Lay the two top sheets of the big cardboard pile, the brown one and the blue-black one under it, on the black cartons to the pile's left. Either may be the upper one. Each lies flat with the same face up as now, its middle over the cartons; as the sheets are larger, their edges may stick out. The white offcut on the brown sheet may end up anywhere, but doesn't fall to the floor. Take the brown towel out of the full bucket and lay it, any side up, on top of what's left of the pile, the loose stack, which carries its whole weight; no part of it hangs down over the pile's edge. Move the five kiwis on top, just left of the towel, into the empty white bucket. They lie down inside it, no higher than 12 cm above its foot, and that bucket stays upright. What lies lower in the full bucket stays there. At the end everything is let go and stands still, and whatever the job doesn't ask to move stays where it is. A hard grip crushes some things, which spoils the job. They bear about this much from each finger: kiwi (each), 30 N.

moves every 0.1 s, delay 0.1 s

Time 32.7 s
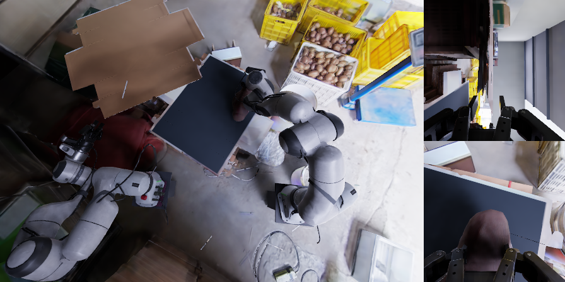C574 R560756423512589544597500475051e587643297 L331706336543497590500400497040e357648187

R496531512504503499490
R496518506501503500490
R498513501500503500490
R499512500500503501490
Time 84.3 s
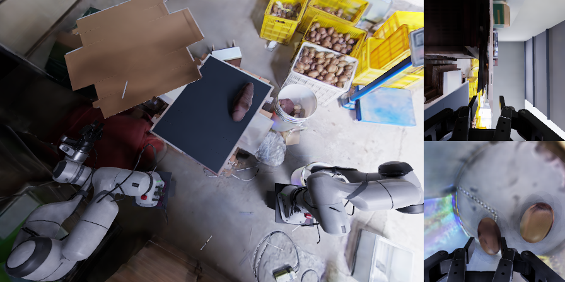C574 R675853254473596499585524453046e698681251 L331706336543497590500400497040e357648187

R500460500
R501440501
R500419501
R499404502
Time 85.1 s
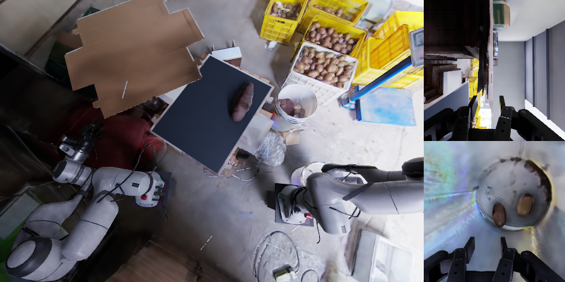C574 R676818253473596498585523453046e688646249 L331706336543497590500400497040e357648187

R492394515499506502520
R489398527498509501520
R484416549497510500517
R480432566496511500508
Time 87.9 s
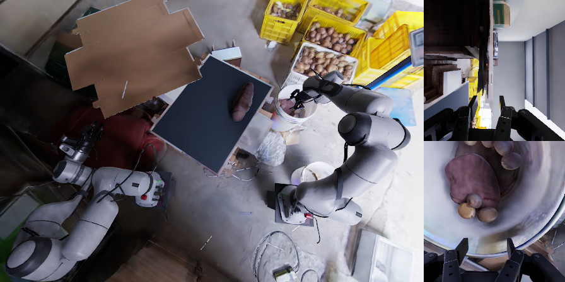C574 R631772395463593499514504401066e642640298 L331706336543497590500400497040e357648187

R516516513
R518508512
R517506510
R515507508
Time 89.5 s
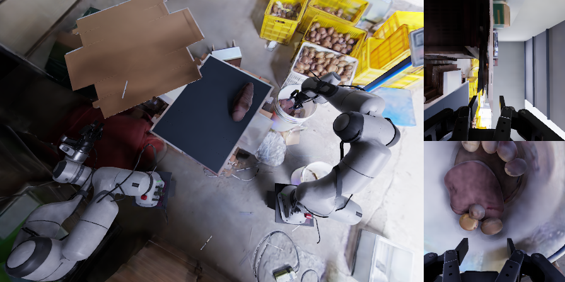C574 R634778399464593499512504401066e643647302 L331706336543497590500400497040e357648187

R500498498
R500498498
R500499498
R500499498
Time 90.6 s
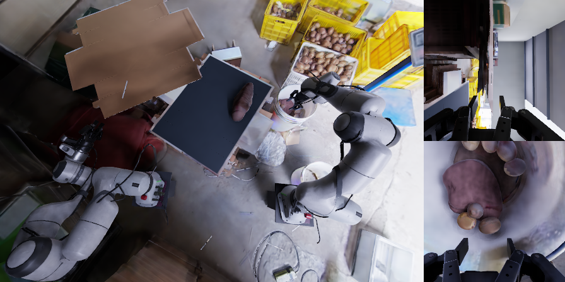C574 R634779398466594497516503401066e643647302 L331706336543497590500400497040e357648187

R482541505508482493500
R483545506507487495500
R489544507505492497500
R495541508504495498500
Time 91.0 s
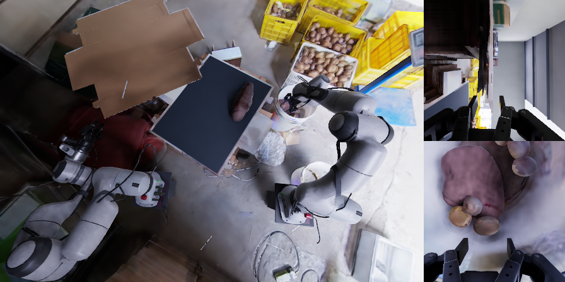C574 R628787396471596496531506405066e640650305 L331706336543497590500400497040e357648187

R499534509504497498500
R501529512504498498500
R501523514504498498500
R501520515504498498500
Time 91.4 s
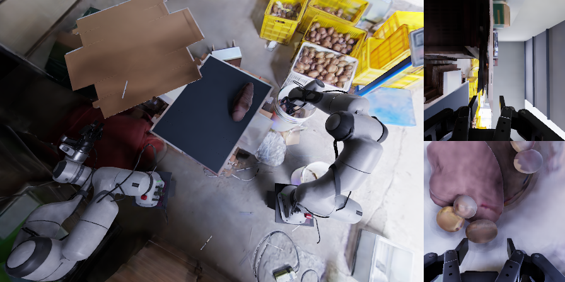C574 R626795394471596496533506406066e640654307 L331706336543497590500400497040e357648187

R502516515504498498500
R503513515504498498500
R503512514503498498500
R504511514503498498500
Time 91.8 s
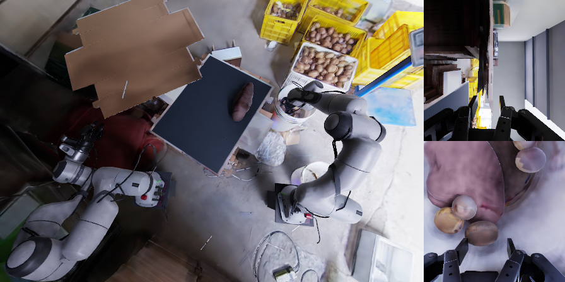C574 R625796395471596497533507406066e639656307 L331706336543497590500400497040e357648187

R503511513503498498500
R502510511503498498500
R501508508
R500505505
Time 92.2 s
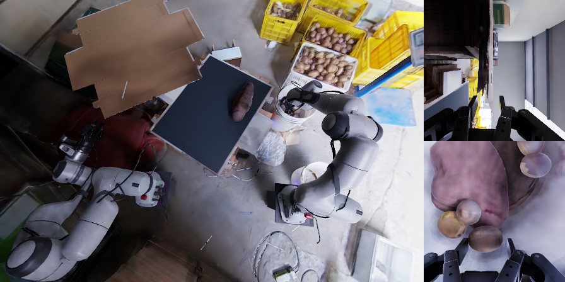C574 R626799398473596498535508407066e639658308 L331706336543497590500400497040e357648187

R500501502
R501498500
R501497499
R500497499
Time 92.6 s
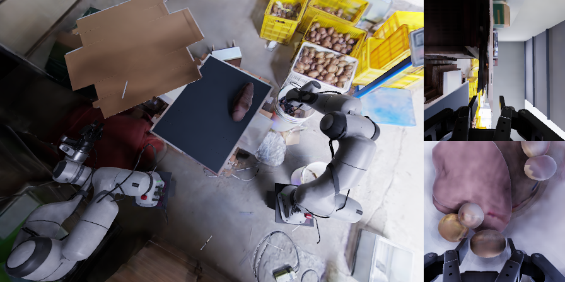C574 R626800398473596499535509407066e638659309 L331706336543497590500400497040e357648187

R499497498
R499497498
R499497498
R499497498
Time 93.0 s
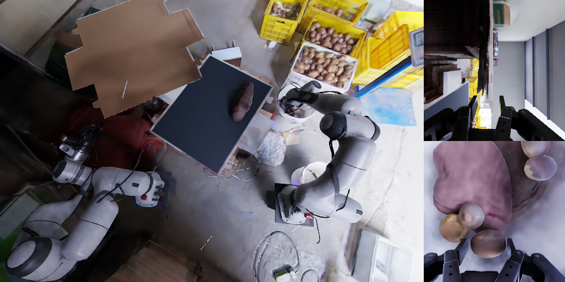C574 R626800399473596499535509407066e638659309 L331706336543497590500400497040e357648187

R499497497
R499498497
R500498497
R500498496
R500498496
R500499496
R500499496499500500493
R500499497500500500493
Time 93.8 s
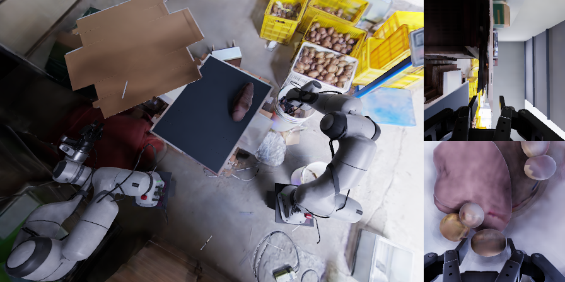C574 R626799398473596499535509407065e638659309 L331706336543497590500400497040e357648187

R500500498500500500495
hold
hold
hold
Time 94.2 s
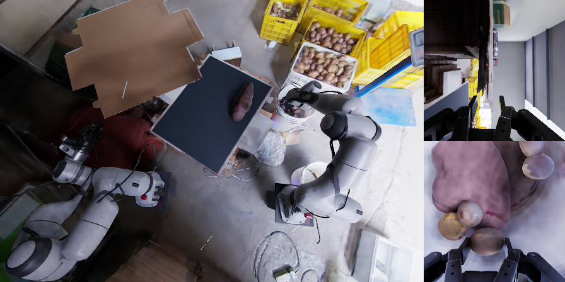C574 R626799398473596499535509407059e638658309 L331706336543497590500400497040e357648187

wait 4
R500504500
R500506500
R500509500
R500512500
R501514500
R501517500
R501517500
R501516500
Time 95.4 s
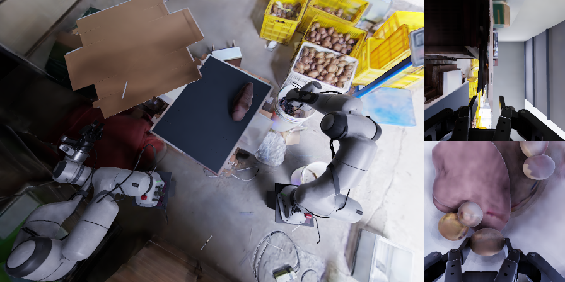C574 R626799398473596499535509407059e638658309 L331706336543497590500400497040e357648187

R501516500
R501516500
R501516500
R501516500
R501515499
R502514499
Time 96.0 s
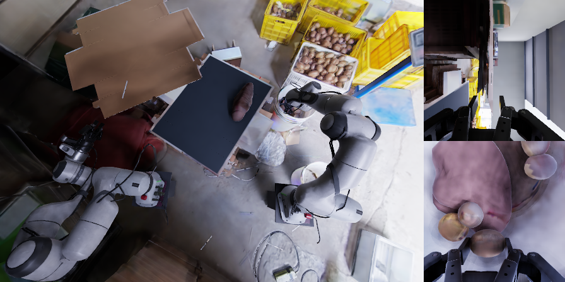C574 R626800398473596500535510407059e638658309 L331706336543497590500400497040e357648187

R502513498
R502513498
R502513498
R502513498
R502513498
R502513498
R502513498
R502513498
R502513498
R503502498
R504490497
R506479497
R508469496
R512456496
R513444496
R508450496
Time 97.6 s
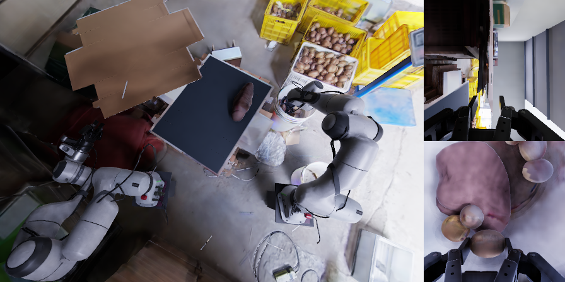C574 R629795399473596501534510407059e639656307 L331706336543497590500400497040e357648187

R503461495
R499474493
R497484493
R497487494
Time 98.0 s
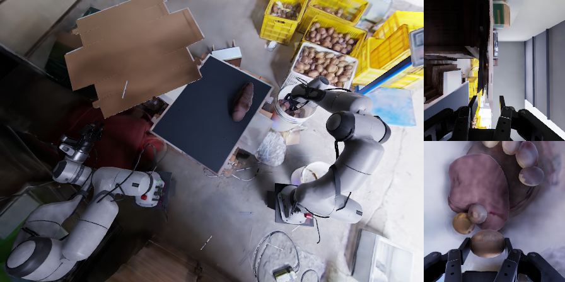C574 R630789398473596500535510407059e639651305 L331706336543497590500400497040e357648187

R498488496
R499489499
R499492500
R500496500
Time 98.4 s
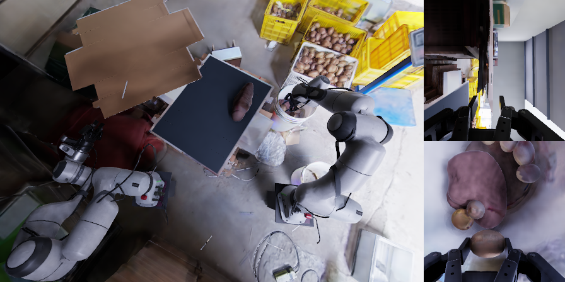C574 R630786397473596499535509407059e639649305 L331706336543497590500400497040e357648187

hold
R500503500
R500504501
R501503502
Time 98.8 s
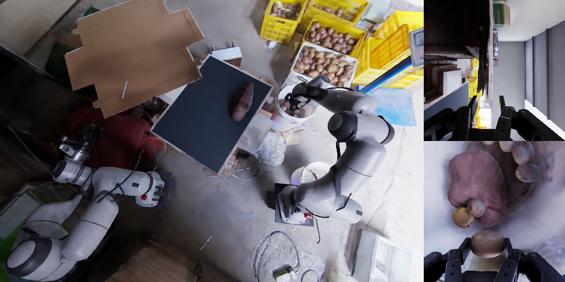C574 R630785397473596499535509407059e639648304 L331706336543497590500400497040e357648187

R501502502
R501502503
R500502503
R500502503
R500502503
R500502503
R501502503
R501501503
R502496503
R503490503
R506477501500499500500
R509464497500498500500
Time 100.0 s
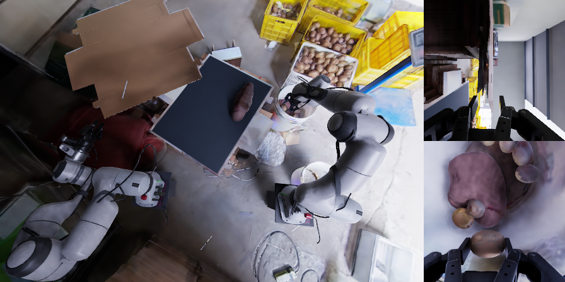C574 R630785397473596499535509407059e639647304 L331706336543497590500400497040e357648187

R512448481500492501500
R514435466501486501500
R518437442501481501500
R520444423501477501500
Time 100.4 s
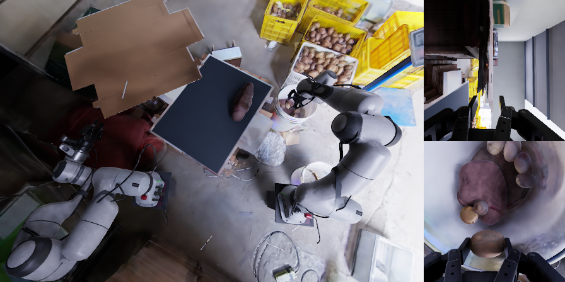C574 R635771396474597499544511411059e639639298 L331706336543497590500400497040e357648187

R520459407501474501500
R520472399501473501500
R520481396502473500500
R520485396502473500500
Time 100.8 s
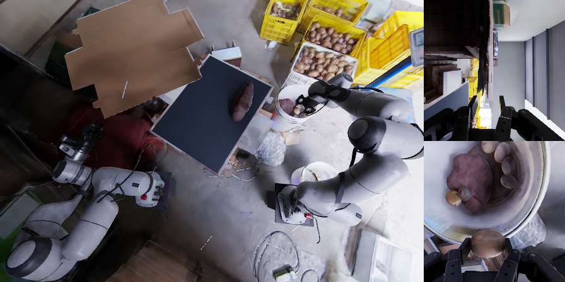C574 R642763377474596495563513423059e641627287 L331706336543497590500400497040e357648187

R520488399503475500500
R520489402504476499500
R520492405505478499500
R520494406505479498500
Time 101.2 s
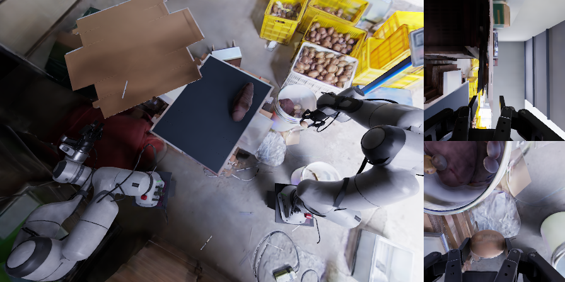C574 R651762348474596489581516444059e640616273 L331706336543497590500400497040e357648187

R521497406505481498500
R522499406504482498500
R523502407504483498500
R523504408504485498500
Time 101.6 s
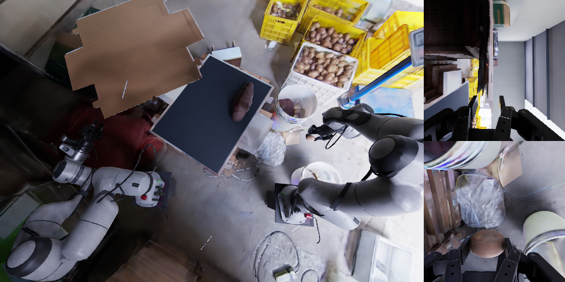C574 R658763326475596488589518458059e638610263 L331706336543497590500400497040e357648187

R523506409504486497500
R523507410503486497500
R523508410503486497500
R524508411502486497500
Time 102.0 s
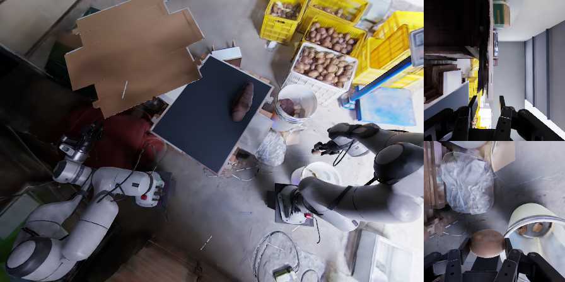C574 R666766301476596488594519470059e637607255 L331706336543497590500400497040e357648187

R524508412502486497500
R524509413502485497500
R523509414503485497500
R521510415503485497500
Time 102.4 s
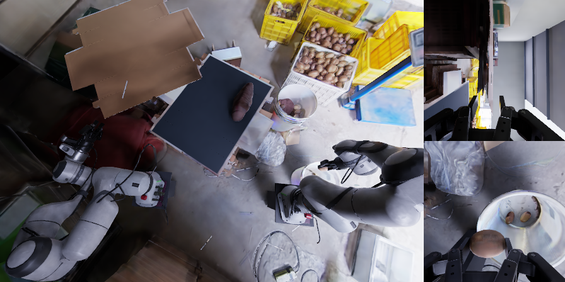C574 R675770276478597486597519482059e639606249 L331706336543497590500400497040e357648187

R519513420503486498500
R518518426502487498500
R513529442502489499500
R509540457501491499500
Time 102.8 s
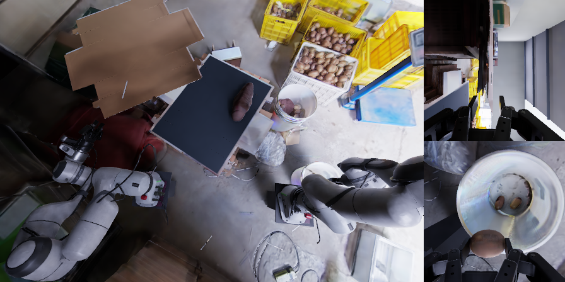C574 R683775250482597486598517495059e646608244 L331706336543497590500400497040e357648187

R502542476501493500500
R499541489500494501500
R499529497500495501500
R501518501500496500500
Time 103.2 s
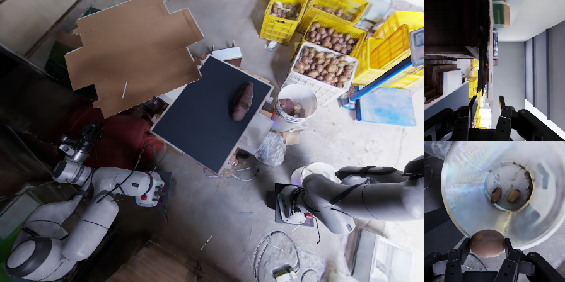C574 R684784244482597486598518498059e656612246 L331706336543497590500400497040e357648187

R502509503501497500500
R501503505501497499500
R500500505502497499500
R499500505502497499500
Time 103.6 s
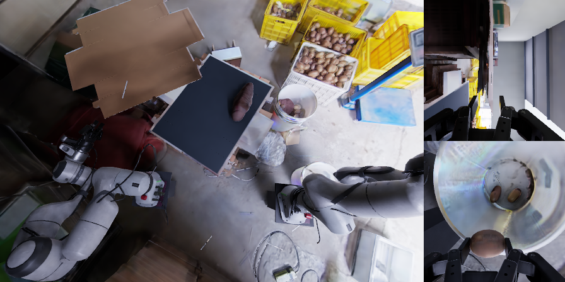C574 R684787243482597485598518499059e661616248 L331706336543497590500400497040e357648187

R498500504
R497500502
R497500501
R496500500
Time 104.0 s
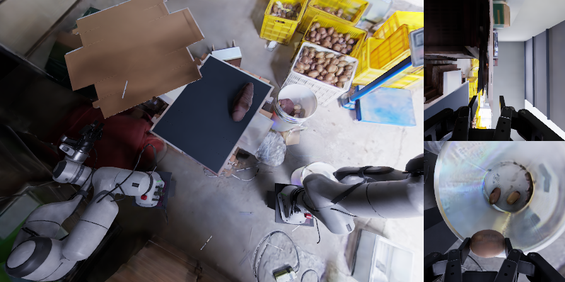C574 R685787244483597486598517501059e661616248 L331706336543497590500400497040e357648187

R497499500
R498499500
hold
hold
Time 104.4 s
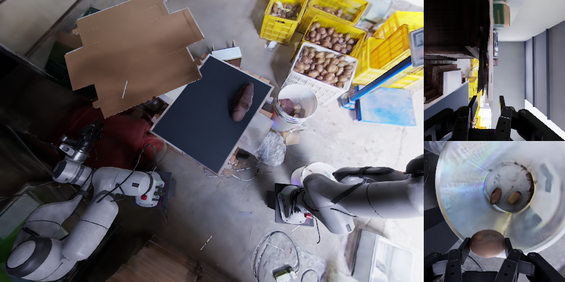C574 R684788244483598486598517501059e663617248 L331706336543497590500400497040e357648187

hold
R502508503
R504518506
R504542506
R504564505
R504584502
R504597499498501502500
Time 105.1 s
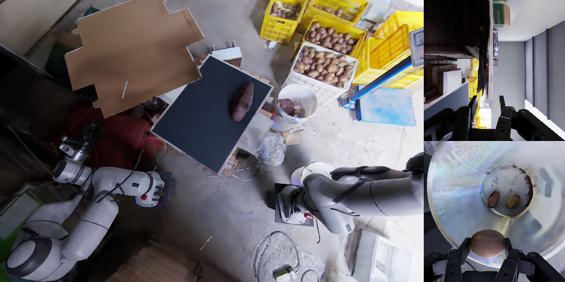C574 R684795246485598488599516502059e669623251 L331706336543497590500400497040e357648187

R503604498498501502500
R504607497498501502500
R504601497
R505594497
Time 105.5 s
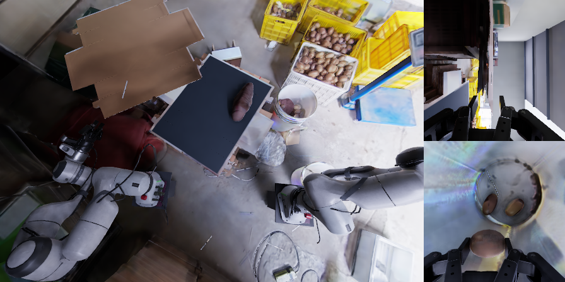C574 R684822247483598487598518502059e687649259 L331706336543497590500400497040e357648187

R505582497
R506571497
R506556497
R506545496
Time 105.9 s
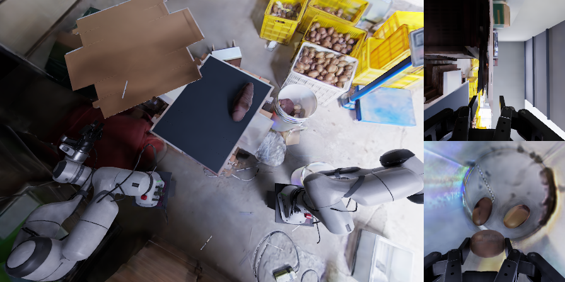C574 R684841247482597487598519502059e693669262 L331706336543497590500400497040e357648187

R505531496
R504521496
R503513496
R503509496
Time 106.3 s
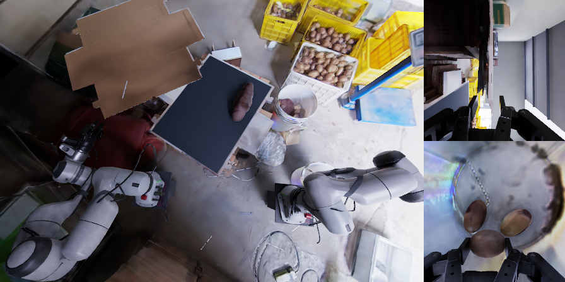C574 R684847247482598487598518502059e694676262 L331706336543497590500400497040e357648187

R502507496
R501507495
R500507496
R500506497
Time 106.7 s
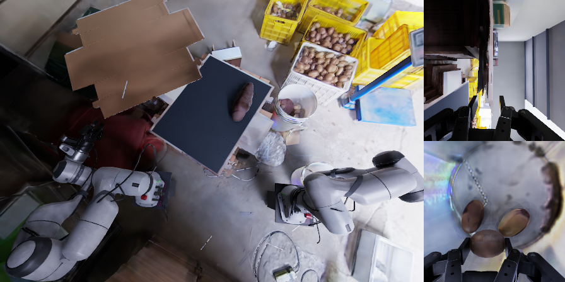C574 R685848247482598487598518501059e695678262 L331706336543497590500400497040e357648187

R500504498
hold
hold
hold
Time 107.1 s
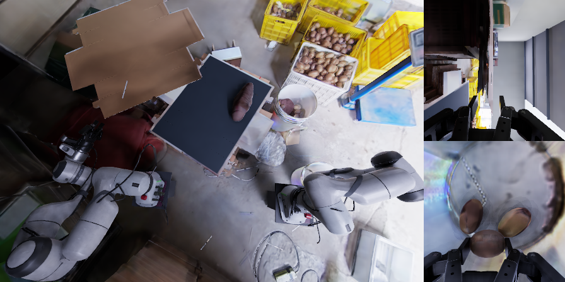C574 R685850246482597486598518500059e695679262 L331706336543497590500400497040e357648187

R500498500
R500498500
R500498500
R500498500
R500498500
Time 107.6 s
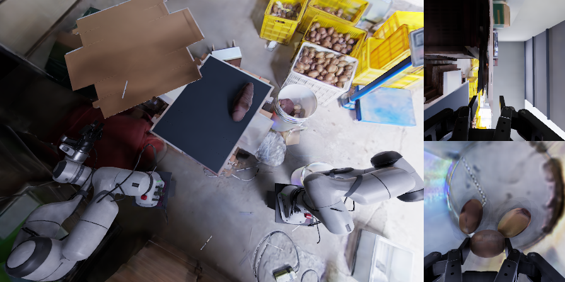C574 R685850246482598486598518501059e695679262 L331706336543497590500400497040e357648187

R500498499
R500498499
R500498499
R500498499499500500509
R500498499499500500509
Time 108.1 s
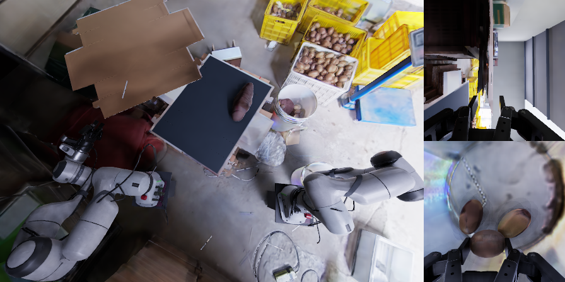C574 R685850246483598486598518501060e694679263 L331706336543497590500400497040e357648187

R500498499500500500507
R500498498
R500498498
R499498498
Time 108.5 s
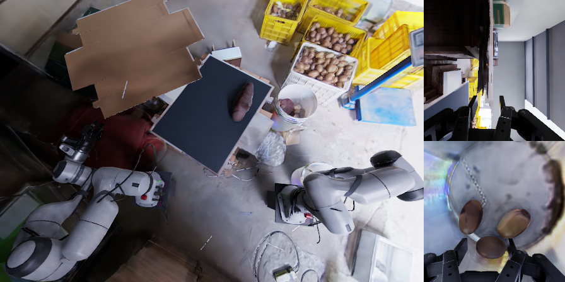C574 R685850246483598486598518501068e694679263 L331706336543497590500400497040e357648187

R499498499
R498499499
hold
hold
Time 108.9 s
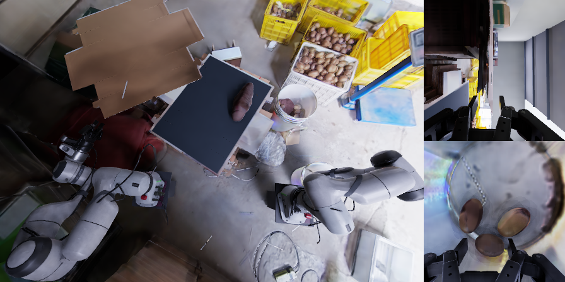C574 R685849246483597486598518501068e694679263 L331706336543497590500400497040e357648187

R500491500
R500483501
R501461501
R500441501
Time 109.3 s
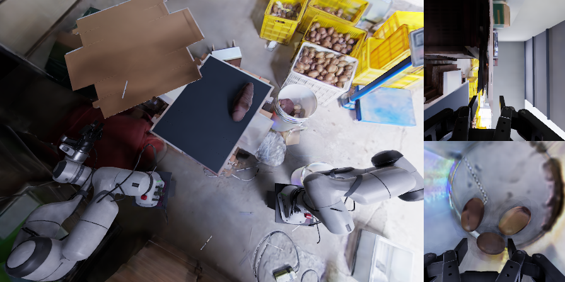C574 R685847246483597486598518501068e694676263 L331706336543497590500400497040e357648187

R500420501
R498406501
R496397500
R495393500
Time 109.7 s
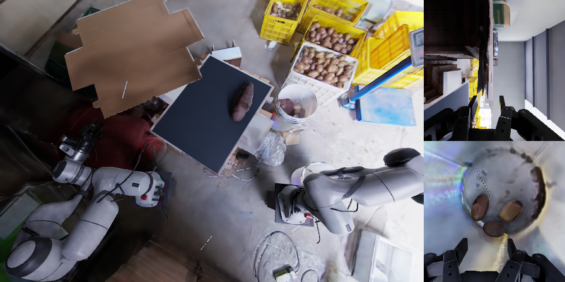C574 R686829246484598487599516501068e690658261 L331706336543497590500400497040e357648187

R494392502502496501500
R494392504503493501500
R489398519506490501488
R486404532508488500488
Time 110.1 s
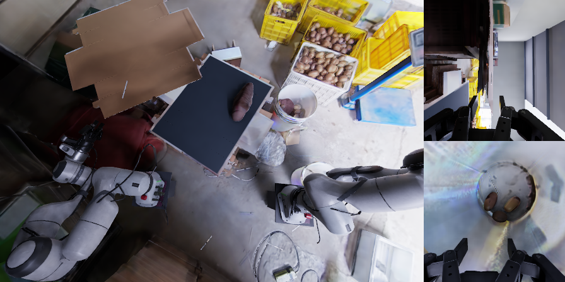C574 R685798248483598488598518506065e672627252 L331706336543497590500400497040e357648187

R480424554509487500491
R477441566509486499500
R474460576508486499500
R473473582508486500500
